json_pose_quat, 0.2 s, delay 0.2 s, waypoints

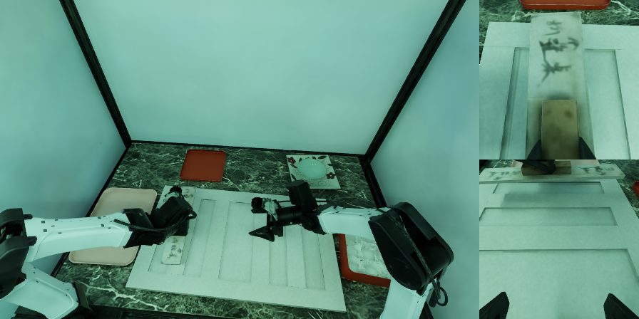R 304 -54 94, 3 87 -49, 100 -4 0, 80. L 295 194 94, 66 -2 -75, 1 -100 4, 29. Camera -111 -31 817, 69 5 -72, 8 -100 1
{"right": {"position": [0.304, -0.054, 0.094], "rotation": [0.352, -0.621, -0.598, -0.365], "gripper": 0.080}, "left": {"position": [0.295, 0.194, 0.094], "rotation": [0.017, 0.936, 0.011, 0.351], "gripper": 0.029}}

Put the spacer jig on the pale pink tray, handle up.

{"right": {"position": [0.304, -0.110, 0.140], "rotation": [0.367, -0.573, -0.611, -0.405]}, "left": {"position": [0.297, 0.248, 0.095], "rotation": [0.038, 0.931, -0.001, 0.363], "gripper": 0.018}}
